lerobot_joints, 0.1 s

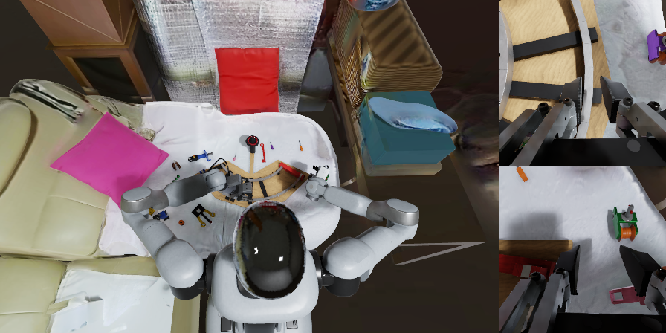R joints -9 36 -61 92 114 8 54, 539 -345 95, 55 -25 -80, -49 -87 -6, 44. L joints -2 -50 71 -88 -39 18 31, 426 21 101, 1 -57 -82, -100 -3 1, 23. Camera -80 34 1396, 47 -1 -88, -2 -100 -1
{"right_j1.pos": -9.3, "right_j2.pos": 35.9, "right_j3.pos": -61.3, "right_j4.pos": 91.9, "right_j5.pos": 114.4, "right_j6.pos": 8.5, "right_j7.pos": 53.7, "right_grip.pos": 45, "left_j1.pos": -2.3, "left_j2.pos": -49.8, "left_j3.pos": 71.4, "left_j4.pos": -88.2, "left_j5.pos": -39.2, "left_j6.pos": 18.0, "left_j7.pos": 31.2, "left_grip.pos": 23}

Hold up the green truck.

{"right_j1.pos": -9.5, "right_j2.pos": 34.1, "right_j3.pos": -61.0, "right_j4.pos": 89.6, "right_j5.pos": 115.7, "right_j6.pos": 5.7, "right_j7.pos": 49.7, "right_grip.pos": 46, "left_j1.pos": -2.3, "left_j2.pos": -49.8, "left_j3.pos": 71.4, "left_j4.pos": -88.2, "left_j5.pos": -39.2, "left_j6.pos": 18.0, "left_j7.pos": 31.2, "left_grip.pos": 24}
